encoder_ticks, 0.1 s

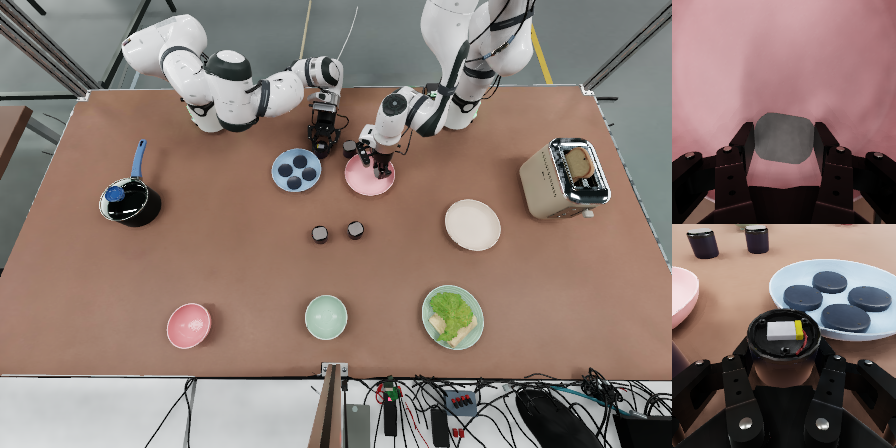R joints 35 83 68 -117 -117 48 157, 174 -51 22, 91 -17 -37, -18 -98 0, 59. L joints -75 17 18 -148 -16 163 29, 270 183 14, 1 1 -100, -95 -32 -1, 50. Camera 822 24 940, -33 -1 -94, 0 100 -1
2443,2992,2818,718,721,2598,3837,59,1196,2243,2254,362,1866,3908,2383,50

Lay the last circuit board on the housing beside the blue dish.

2445,2996,2819,723,722,2598,3839,45,1189,2229,2264,357,1876,3892,2372,42
